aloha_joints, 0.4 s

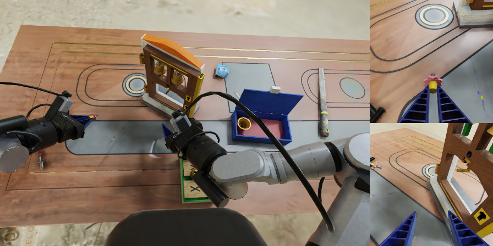R joints -92 -67 98 -138 0 56 6, 435 -25 124, 76 52 -39, 60 -79 13, 49. L joints -18 75 -16 -108 81 37 100, 480 257 57, 64 -46 -61, -58 -82 2, 13. Camera 141 -7 723, 43 -10 -90, -5 -99 9
[-0.308, 1.305, -0.276, -1.892, 1.419, 0.650, 1.750, 0.13, -1.613, -1.166, 1.717, -2.413, 0.003, 0.972, 0.096, 0.47]

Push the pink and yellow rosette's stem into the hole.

[-0.313, 1.218, -0.259, -2.048, 1.201, 0.610, 1.446, 0.00, -1.613, -1.166, 1.717, -2.413, 0.003, 0.972, 0.096, 0.48]
